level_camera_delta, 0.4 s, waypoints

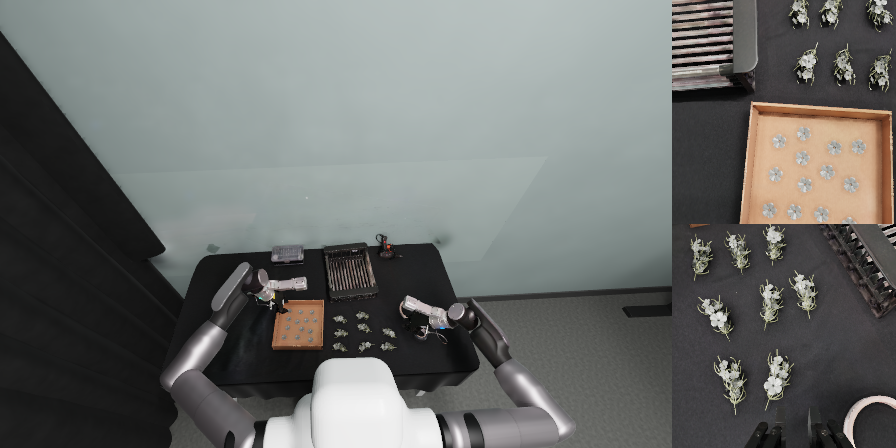R 261 1151 465, -59 77 24, 35 -3 94, 17. L -218 1125 527, 35 93 12, 12 8 -99, 31. Camera 1277, -1 76 65, 100 1 0

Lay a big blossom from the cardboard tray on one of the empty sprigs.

R500504489495495497499 L503502490491508507499
